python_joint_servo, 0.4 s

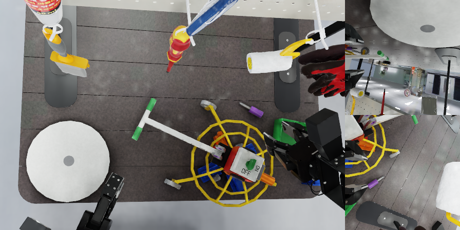R joints -27 -36 34 -104 -62 71 -23, 491 -153 155, 49 23 -84, 49 -87 5, 42. L joints 23 22 -10 -90 111 17 -13, 390 184 79, 88 -43 -21, 26 7 96, 44. Camera 446 212 856, 12 -19 -98, -1 -98 19
right.servo_j([-0.468, -0.626, 0.601, -1.823, -1.080, 1.248, -0.402])
right.gripper.move(0.042)
left.servo_j([0.410, 0.390, -0.168, -1.576, 1.935, 0.291, -0.227])
left.gripper.move(0.044)

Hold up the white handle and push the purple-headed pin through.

right.servo_j([-0.841, -0.693, 1.178, -1.388, -0.572, 0.853, 0.504])
